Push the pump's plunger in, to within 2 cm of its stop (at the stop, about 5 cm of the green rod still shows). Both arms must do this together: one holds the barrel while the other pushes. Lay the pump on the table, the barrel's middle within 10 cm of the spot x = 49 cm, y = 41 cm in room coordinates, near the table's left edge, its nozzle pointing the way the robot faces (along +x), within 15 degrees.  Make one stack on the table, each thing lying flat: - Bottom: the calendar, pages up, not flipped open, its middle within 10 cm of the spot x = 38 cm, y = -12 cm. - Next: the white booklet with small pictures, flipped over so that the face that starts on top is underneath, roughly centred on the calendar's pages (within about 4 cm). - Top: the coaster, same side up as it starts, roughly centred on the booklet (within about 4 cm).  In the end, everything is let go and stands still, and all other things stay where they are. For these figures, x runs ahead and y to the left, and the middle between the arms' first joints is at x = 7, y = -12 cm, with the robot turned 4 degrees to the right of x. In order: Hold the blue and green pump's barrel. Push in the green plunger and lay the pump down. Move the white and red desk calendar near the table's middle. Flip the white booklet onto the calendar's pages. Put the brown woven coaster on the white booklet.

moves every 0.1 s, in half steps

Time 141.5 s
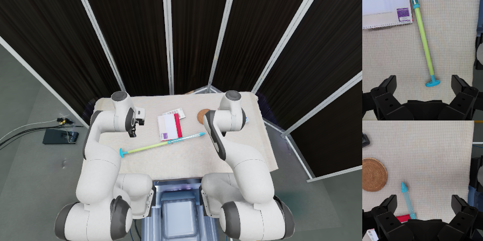C562 R557742365502600499501499400085e556657247 L431743363499600498502498400085e433657246

R492510503500498500470 L496510498500498500470
R486520507500498500470 L491520497497498499470
R468546517500494500474 L481546493497494499474
R455564523501492502483 L472562494494492499484
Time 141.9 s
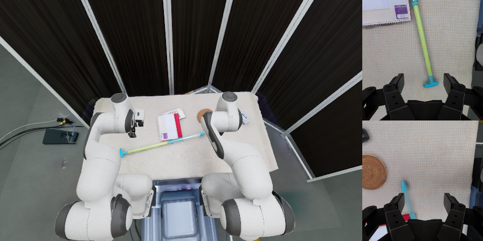C562 R555746366502600499504499400062e556656249 L430747362500600497504497400062e433656247

R438590529501490502493 L462586489493490500493
R431600534501488502500 L456598488492488498500
R425608538501486502500 L453604488492486498500
R423606539501488502500 L455604487492486498500
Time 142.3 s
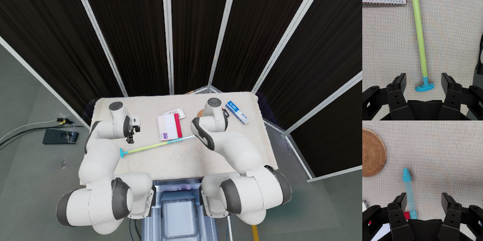C562 R539768373501600499514499401055e556650270 L420769359502599490514490402055e433652260

R426604537501488502500 L456600488493488500500
R426602537501486502500 L456602488493488500500
R437588535501490502500 L460588491493490500500
R448574530500492500500 L467574493494490499500
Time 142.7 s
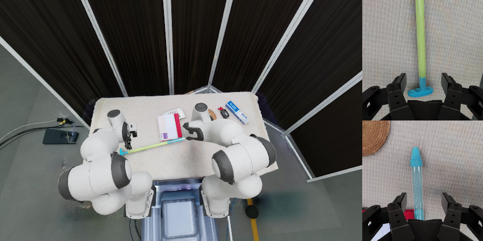C562 R526787379500600500522500403055e552649293 L413786356504599485522484404055e431648277

R468544521500494500500 L477544498497494499500
R478528514 L485530496
R492512506 L494512499
R497504502 L497504499
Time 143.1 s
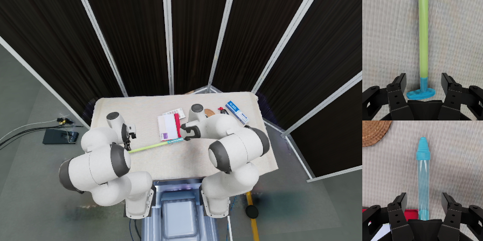C562 R521794381500600500525500403055e550651303 L410793355504599484524483405055e429648285

hold
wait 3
R498512501 L496512498
R496524501 L497524495
R494552502500498500500 L496550491500498500500
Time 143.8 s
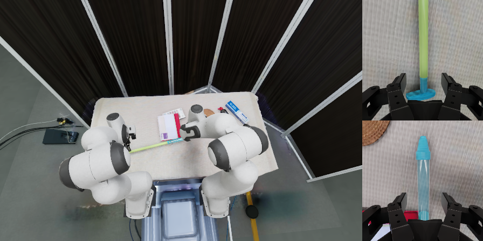C562 R521797381500600500525500403055e549652306 L410796355504599484525483405055e428649288

R492568503 L497566488
R495568503 L499568488
R498558504 L503558491
R499534503502500499460 L503536498500500500460
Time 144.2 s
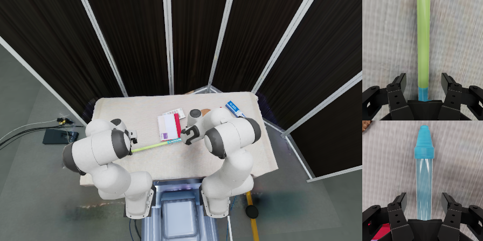C562 R520809381500600500526500403053e547656317 L409808352504599483525483405053e425651301

R499522503500500500460 L503522501500500500460
R499510503500500500460 L502510503500500500460
R499504503500500500460 L503504501500500500460
R498502501500500500468 L503502501499500498467
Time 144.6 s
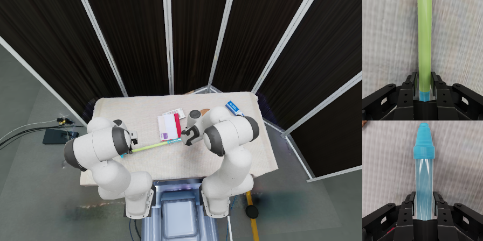C562 R520811382500600500526500403025e547657320 L409810352504599483525483405021e425652304

R500502500500500500475 L503502501500500500477
R500502500500500500475 L503502501500500500482
R500502500500500500475 L503502501500500500482
L503502501500500500482
hold
R500496500 L509496503
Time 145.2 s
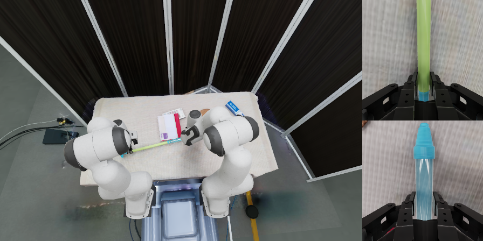C562 R520811382500600500526500403025e547657320 L410810352504598483525483405018e425651304

R500490500 L518490505
R500480500 L538480511
R499472498 L551472512
R498480497 L573480516
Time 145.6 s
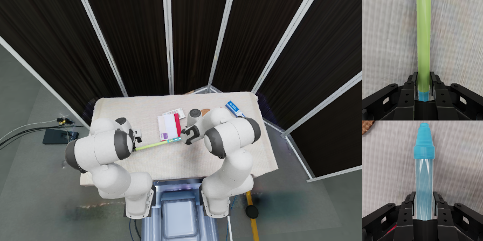C562 R520808382501600500526500403025e547656317 L418807355504599483525483405018e428651302

R498492497 L585492520
L598500524
L597498527
L594498526
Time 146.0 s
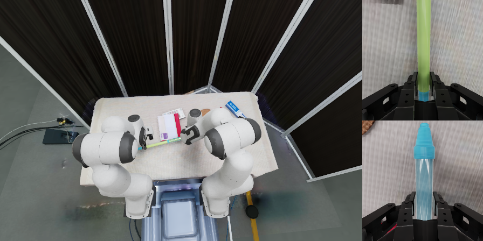C562 R520807382501600500526500403025e547656317 L437807359504599483525483405018e433651303

L593498524
L594500526
L594500526
L582500522
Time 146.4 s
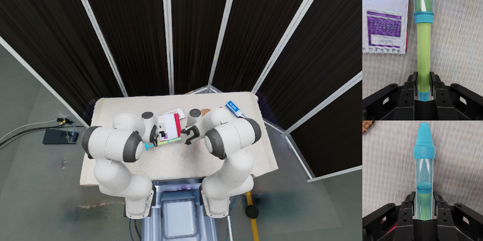C562 R520807382500600500526500403025e547656317 L456807365504599484525483405018e437652307

L570498518
L544498512
L530498509
L515500504
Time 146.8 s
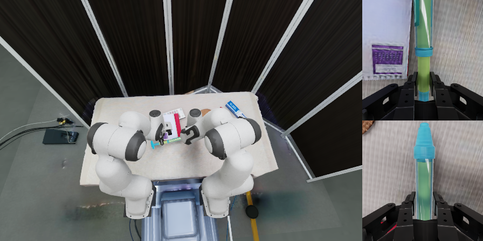C562 R520807382500600500525500403025e547656316 L465807367504599484525483405018e440654310

L512500504
L506500501
hold
hold
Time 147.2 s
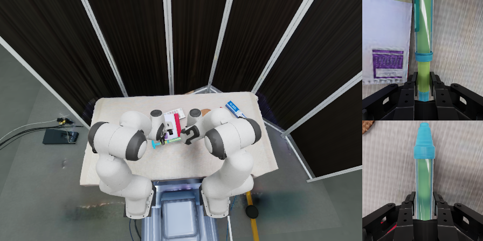C562 R520807382500600500526500403025e547656316 L467807367504599483525483405018e440654311

hold
R500500500500500500534
R500498500500500500534
R500490500500500500534
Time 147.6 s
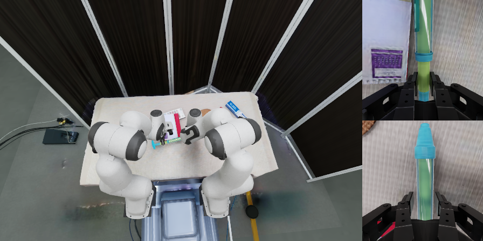C562 R520807382500600500525500403039e548655315 L467807367504598483525482405018e440654311

R503484498500498500525
R503458498500500500516 L490490499
R502436496500500500507 L482482498
R501402494 L457464490500496500490
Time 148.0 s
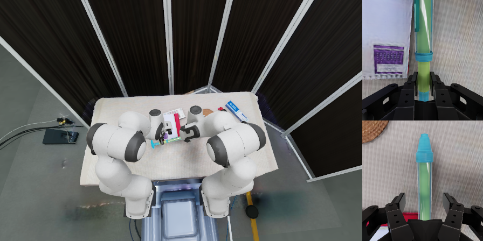C562 R520796382500600501525501403059e549652306 L464805367504598483526483405018e439653307

R501384494 L440452485500494500490
R504392495 L406452478500484500490
R502408496 L388458476502474499490
R501446497 L374474476501466497490
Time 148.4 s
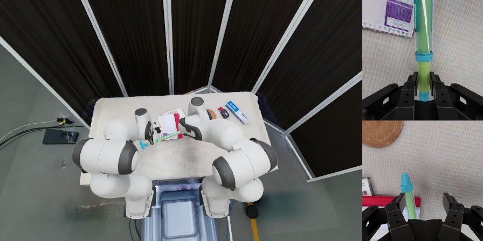C562 R520775382500600501525501403059e551649288 L444796363507599484540483410018e434649294

R502466499 L373482479499462498490
R502488499 L375490478500460500490
L374490476501460502490
L375494468501456502490
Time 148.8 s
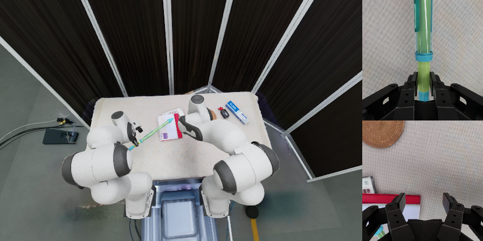C562 R520772382500600500525500403059e552648285 L418794359511599487565483426018e429648287

L375496468500454500490
L377502459500452500490
L379504456500452500490
L382512449500450500490
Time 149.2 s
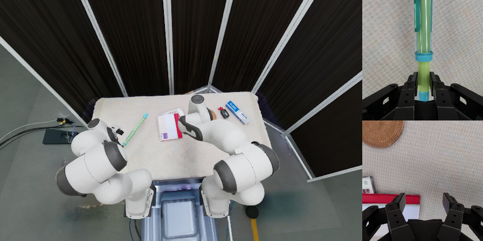C562 R520772382500600500526500403059e552648285 L393794350516598492588482455018e425649285

L384516448500448500490
L386518444500446500490
L390518443500446500490
L406522452500454500490
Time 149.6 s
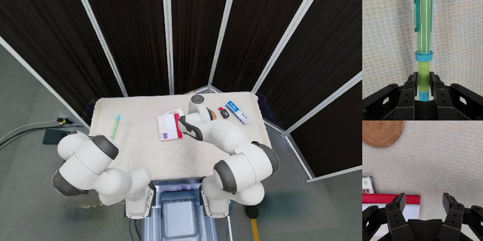C562 R520772382500600500526500403059e552648285 L369798338518598498598482493018e419650289

L418526461500460500490
L453542481500476500490
L476554492501490502490
L496548501
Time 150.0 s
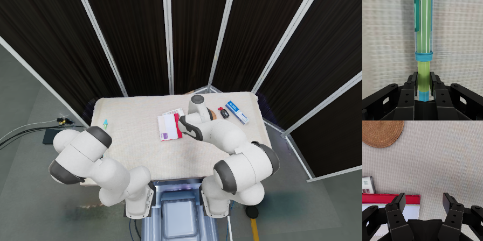C562 R520772382500600500526500403059e552648285 L360807333517598500598483508018e412652299

L498530504
L499510506
L499508503
L500508500500500500528
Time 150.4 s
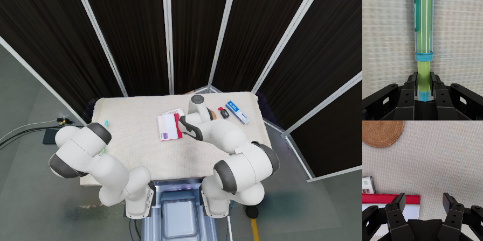C562 R520772382500600500526500403059e552648285 L360810333517599501598483508019e410654303

L498502501500500500528
L498498501502500499528
L502500499502500499519
L502500499500500500510
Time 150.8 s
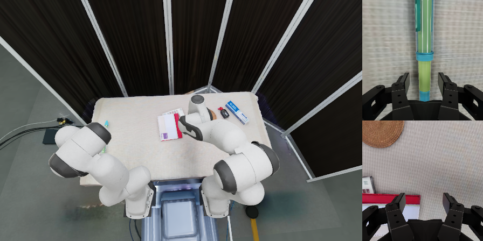C562 R520772382500600500526500403059e552648285 L360810333517598501598483508046e409654303

hold
hold
hold
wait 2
R501502497 L503488505500502500500
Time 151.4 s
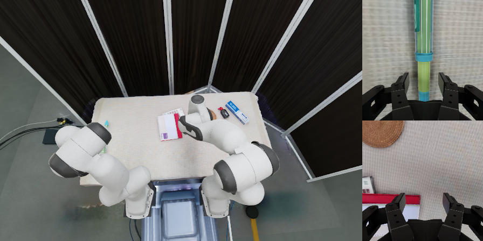C562 R520772382500600500526500403059e552648285 L360810333517599501598483508046e410654302

R501502497 L505478511500504500500
R502504492500504500500 L511452524503510501500
R502504489500508500500 L517434532503514501500
R501510480500512500477 L535426556504528502490
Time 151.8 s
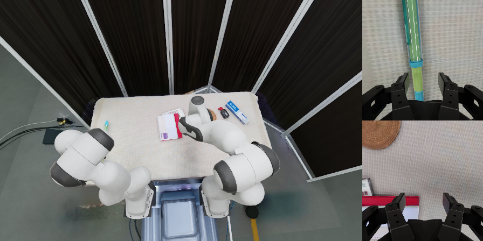C562 R521773380500600500522500402057e552648284 L363799339516599502599484497044e415651295

R498514475500516500477 L549430578504538502490
R493520471501518502481 L565462598505546504493
R490520471501520502490 L570486605505552504500
R488520472500522500500 L573504605505554504500
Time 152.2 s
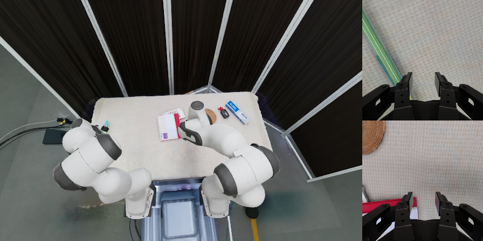C562 R520778375500600500508500400036e552648283 L376792359513599500592488462036e421650292

R486520476500522500500 L574504607507554503500
R485520481500522500500 L574502604507554503500
R486524483501522502500 L578502602507554503500
R482524488500522500500 L581502600507556503500
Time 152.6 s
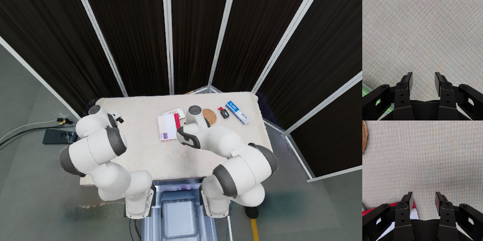C562 R517782371500600500492500400036e551648283 L392792380510599500569493428036e423651302

R479524490500524500500 L584504598505558504500
R476524497500524500500 L588502593505558504500
R476524504501524502500 L590502589505558504500
R475524509500524500500 L595502585505560504500
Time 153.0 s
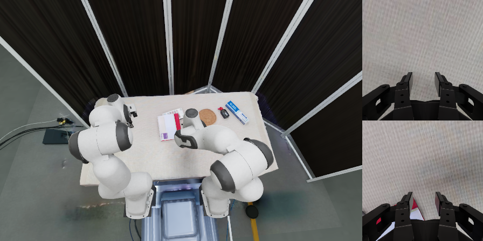C562 R512787370500600500474500403036e549649289 L412792399507600501531498405036e427654312

R472524516500524500500 L598504582503562505500
R471526524500526500500 L603504576502564506500
R471528532500526500500 L604504573501566504500
R471528539499526498500 L606504566501568504500
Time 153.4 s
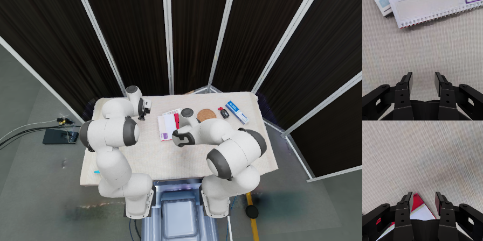C562 R506793374500600500456500410036e547651300 L434792414504600500482501402036e431658321

R468526545500526500500 L606504562501568504500
R473522542500524500500 L591504550501558504500
R478520536500520500500 L578502542499548506500
R487512523499512498500 L545504528499532503500
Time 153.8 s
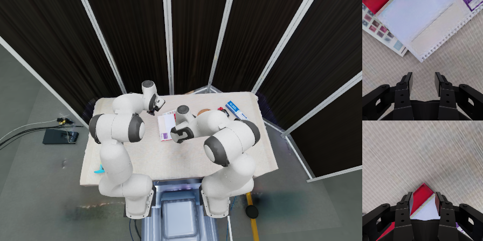C562 R501797382500600500443500418036e546654311 L452792424500600500445500416036e435662328

R488506515500508500500 L532504519498518501500
R496502505 L510504508500508500500
L502502503
hold
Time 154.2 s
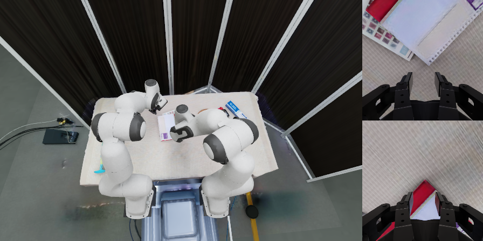C562 R500798383500600500440500420036e545655314 L454793426500600500440500420036e436664330

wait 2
R503506498 L499508498
R506514494 L499514498
R513534487 L497532495
R518546481500498500500 L496544493
R515554483 L497552492
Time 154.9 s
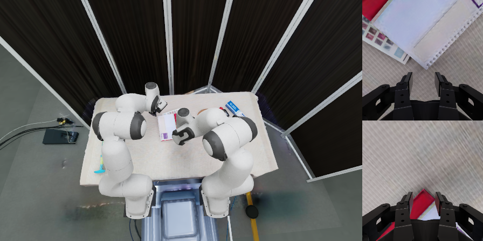C562 R503805380500600499441499419036e545656317 L454800424500600500440500420036e435666333

R507550493 L499550496500498500500
R498534501 L502534499
R498520504 L503522501
R499508506 L502510503
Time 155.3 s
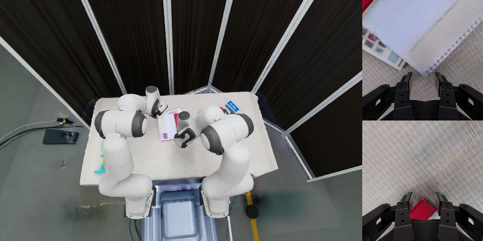C562 R504812380500600500441500419036e544659323 L454806423500600500441500419036e436668336

R499506503 L501508502
R498508501 L500508500
R498506501 L502508499
R498506504 L503508501
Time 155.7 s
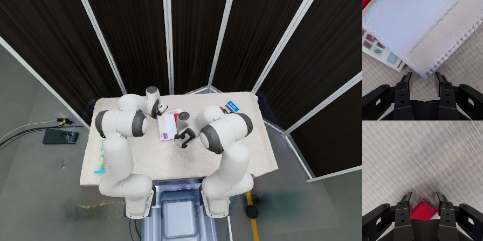C562 R503813380500600500441500419036e543660324 L454807423500600500441500419036e436669337

R498506504 L501508502
R499504503 L501506502
R499504503 L499502503
R499504503
R499504503
R499504503
R499504503
R499504503
R499504503
R499504503
R499504503
R499504503
R499504503
R499504503
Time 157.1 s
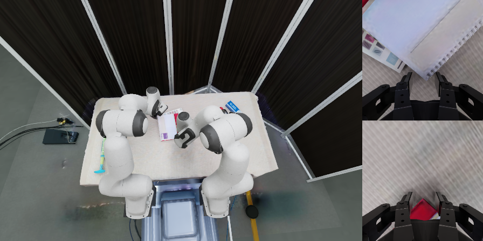C562 R503813380500600500441500419036e543660324 L454808424500600500441500419036e436669337

R496502505 L502500496
R494498506 L506500494
R494498509 L506500494
R494498506 L504498495
R497500502 L502498496
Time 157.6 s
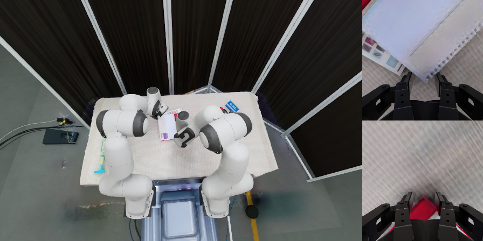C562 R502813381500600500441500419036e543661325 L455808423500600500441500419036e436669337

R495500503 L504498495
R495500503 L504498495
R495498503 L504498495
R495498503 L504498495
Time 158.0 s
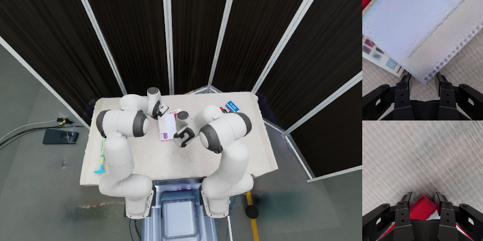C562 R502813381500600500441500419036e543661325 L456808422500600500441500419036e437669337

R495498503 L504498495
R494498506 L506498494
R491498508 L507498493
R491482508 L507484493
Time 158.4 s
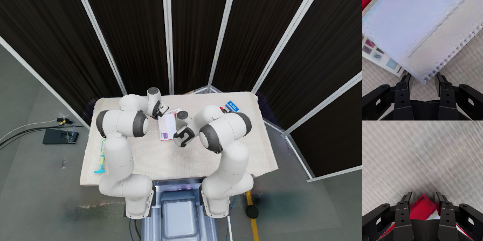C562 R502813381500600499441500419036e543660324 L456808422500600500441500419036e437668336

R491468508 L507470493
R493460507 L508464490
R494466506 L508472487
R496484505 L508490487
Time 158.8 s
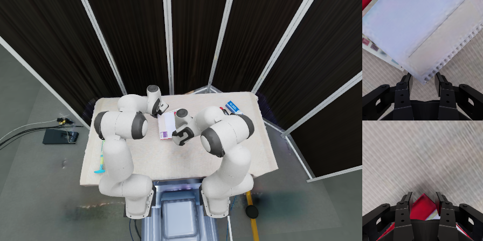C562 R501808381501600499441500419036e544658321 L456802423499600501441500419036e437666333

R494492506 L508500490
R494494506 L508502490
R493494507 L509502492
R494494509 L509500492
R494494509 L509500492
R493494507 L508502490
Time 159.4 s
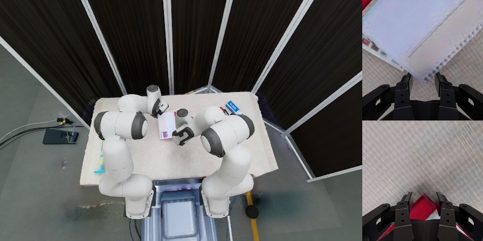C562 R502808381501600499441500419036e544658320 L456802422499600501441500419036e437666333

R493494507 L506502491
R493494507 L506502491
R494494509 L509500492
R494494509 L509500492
R494494509 L507500493
R493494507 L506502491
R493494507 L506502491
R494492502 L507502486496500498500
R493488497498500501500 L508502480494502499500
R493482483493500500500 L508502468491502497500
R492480474490500499500 L507502460488500496500
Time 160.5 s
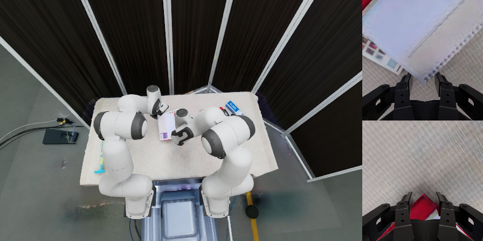C562 R502806378502600495441497419036e544657318 L456802419500600497441497419036e436665332

R491480458490502499500 L507504442486500497500
R492482445491502501500 L508506432486502497500
R493486432493502500500 L511508418489502498500
R491490429496500501500 L507508413492502496500
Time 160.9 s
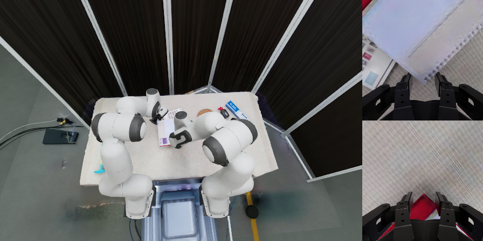C562 R501804365503599488440492420036e544654311 L456804407501599489440491420036e436663328

R491500425 L508508411
R492504426 L508508411
R491506436502502503500 L508508422
R491504443 L508508430
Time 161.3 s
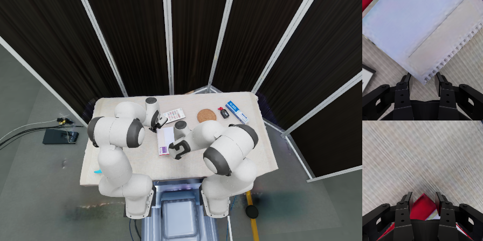C562 R501806349503599486440491420036e543652304 L456806391502599488440491421036e436658322

R491512468 L508518454
R492522484 L508526468
R491524501 L509528484
R492520506 L509524492
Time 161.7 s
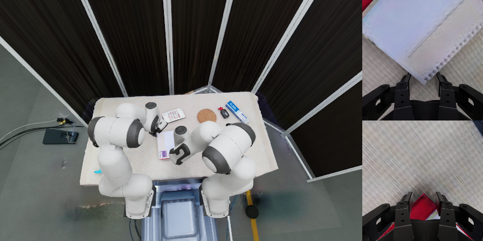C562 R501810344503599486440491421036e542653305 L456810386502599488440492421036e436659322

R491508511 L507512496
R491504511 L507508496
R498502504 L500506500
R503500498 L494504506
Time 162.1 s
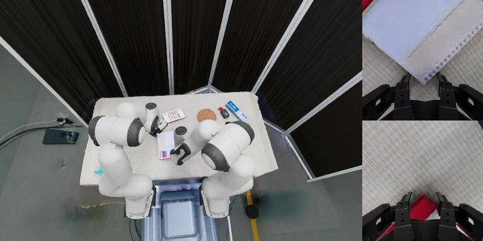C562 R501811344502599487440491421036e542653307 L456812386502599488440491420036e436659323

R511498491 L489502512
R518498483 L483500518
R514498486 L487500513
R507500496 L493500504
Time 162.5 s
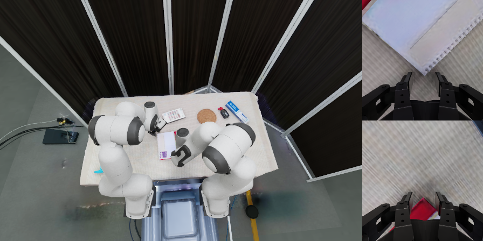C562 R503811342502599488440491421036e542652305 L454812388502599487440491420036e435660325

hold
hold
R502502496
R502502496
hold
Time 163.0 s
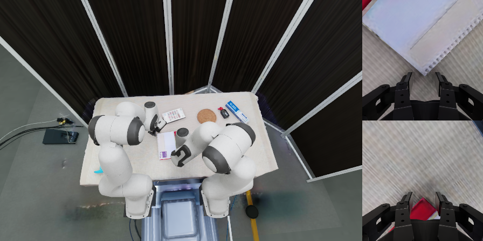C562 R503811342502599488440491421036e542652304 L454812388502599487440491421036e435660324

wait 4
R501488504 L499490503
R501478509501500502500 L499478503
R502450518504498502500 L499450503501496502500
R503432522504494502500 L499432503503492501500
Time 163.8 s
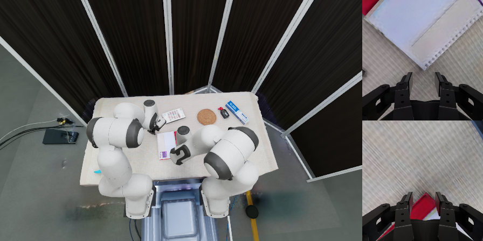C562 R504805345501599489441492420036e543651298 L453805389502599489441492419036e435657320

R511420548505486504464 L500420507506480501464
R514420575504482507464 L499422513507470500464
R522452608507476510467 L500452522510462501469
R527480619509470511477 L501480526512456499478
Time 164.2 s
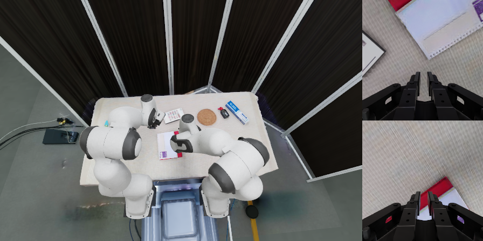C562 R507791362497600495455494411009e547649290 L452792393503600496462498407008e435653308

R524504623514468510487 L504504528513454498487
R518504625514468510500 L508506531515454497500
R510498628514470510500 L514502532514454496500
R509498629513470508500 L514502532514452496500
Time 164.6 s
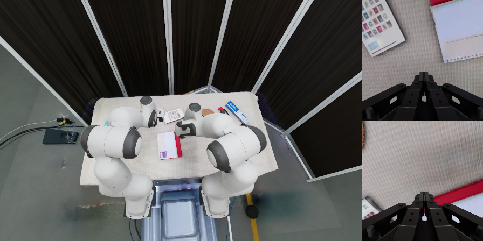C562 R511792388490599503477501403002e548652306 L454792400504600508497508400001e435653310

R503504628514468507500 L520506534514452496500
R500506627517468508499 L523508535514454493499
R495510626517468508499 L528514539513454491499
R495514623516468506499 L528516542513452491499
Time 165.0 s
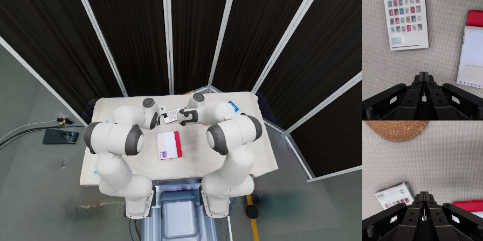C562 R511793414483598512500513401002e550658322 L458793407505598519532517407001e437655314

R489514603513474506499 L527518537512460492499
R488512587512478504499 L525514531510468493499
R492508553508484502499 L512510521507478496499
R496504537506492501499 L508506516505486497499
